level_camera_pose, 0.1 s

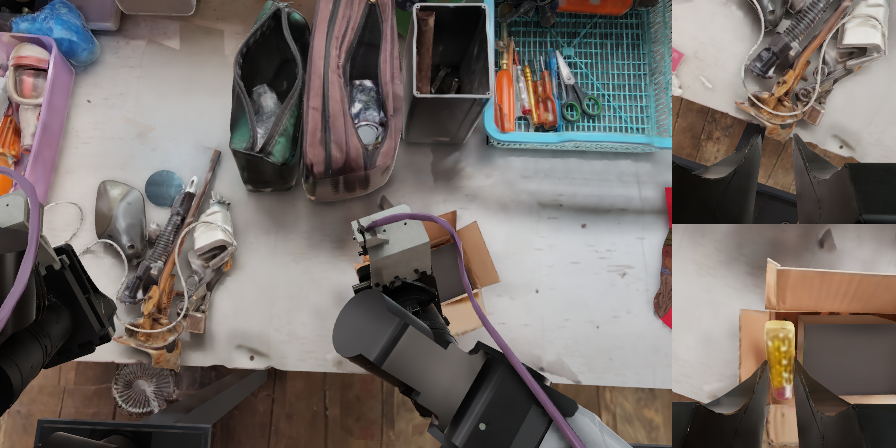R 51 564 32, -21 75 63, 95 -1 33, 18. L -273 502 8, -16 88 45, 94 0 33, 23. Camera 692, -2 98 19, 100 2 0
R513641258479575563595499533018 L432626252484588545594500533023

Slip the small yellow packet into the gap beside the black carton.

R514644258480576562595498533003
